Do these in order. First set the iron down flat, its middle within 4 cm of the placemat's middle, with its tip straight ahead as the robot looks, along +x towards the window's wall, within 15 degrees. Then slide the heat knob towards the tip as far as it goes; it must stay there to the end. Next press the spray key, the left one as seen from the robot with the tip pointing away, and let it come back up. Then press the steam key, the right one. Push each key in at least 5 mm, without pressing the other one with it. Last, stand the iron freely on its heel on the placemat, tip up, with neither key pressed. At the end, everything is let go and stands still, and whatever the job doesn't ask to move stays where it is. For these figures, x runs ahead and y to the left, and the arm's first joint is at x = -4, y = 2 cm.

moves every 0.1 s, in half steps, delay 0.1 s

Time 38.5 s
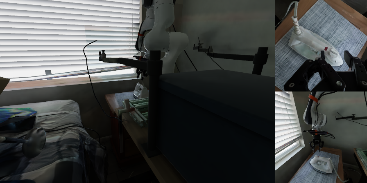C518 R507574569456583467430491571046e535432511

R524490521401586503500
R517502518395576497500
R512510514391570493500
R515522511382562488500
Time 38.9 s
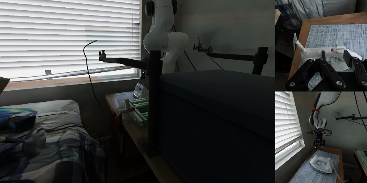C518 R511574568438562452466534588046e542444522

R518532510376554486500
R520540510376542483500
R523546510377532481500
R523546510386520481500
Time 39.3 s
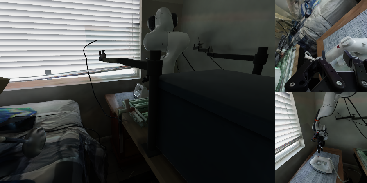C518 R514580565427532440490582556046e547465534

R522542512394510480500
R519534515411502482500
R518526516425498484500
R514510520453496490500
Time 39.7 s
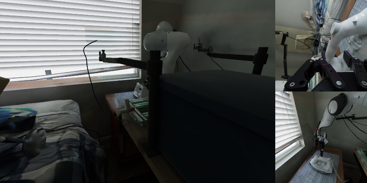C518 R516588563425507434499599511046e552488540

R511494523473496494500
R510482525487496496500
R509472526493496496500
R507470525496498496500
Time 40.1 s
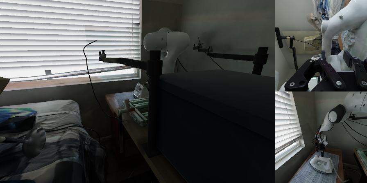C518 R516591563426501433501600501046e553498540

R507472522
R505478515
R505486507
R504494501
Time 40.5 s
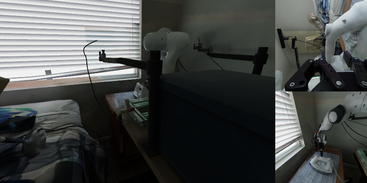C518 R517588566426501432502600500046e553498540

hold
hold
hold
R497498497
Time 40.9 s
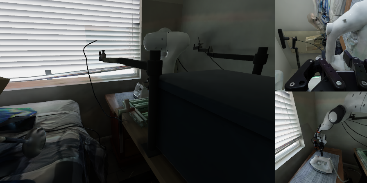C518 R517588566426501433502600499046e553497540

R497498497
R497498497
R497498497
R497498497
R479498481
R461498465
R446500452
R439504445
R445502451506498500500
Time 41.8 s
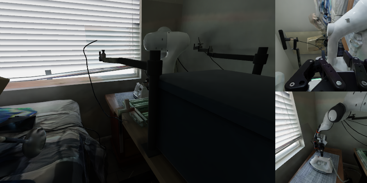C518 R512588561426499433502600497046e551494541

R452500457506498500500
R463500467507500498500
R470500473508502500500
R481502483508502500500
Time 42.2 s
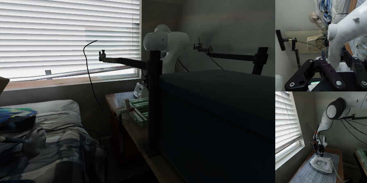C518 R506588555427499432502600497046e547490541

R487502491507502501500
R491504498507502501500
R493506499508500500500
R494506500507500498500
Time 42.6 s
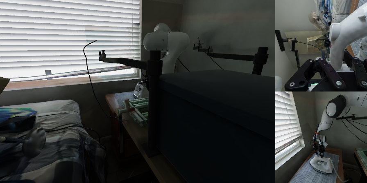C518 R505587554426499432502600497046e546488541

R494506500507500498500
R494504500
R496502499
hold
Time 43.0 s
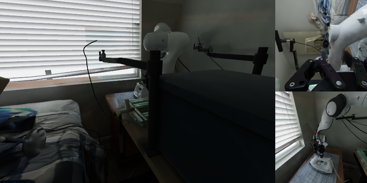C518 R504588554426501433502600499046e546487541

hold
R503502497
R504502498
R504502498
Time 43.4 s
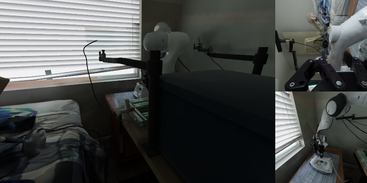C518 R504588554426502433502600500046e546486541

R504502498
R504502498
hold
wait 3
R501500501500500500460
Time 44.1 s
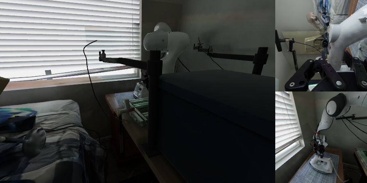C518 R504588554426502432503600500046e546486541

R501500501500500500460
R501500501500500500460
R501500501500500500466
R499498501500500503472
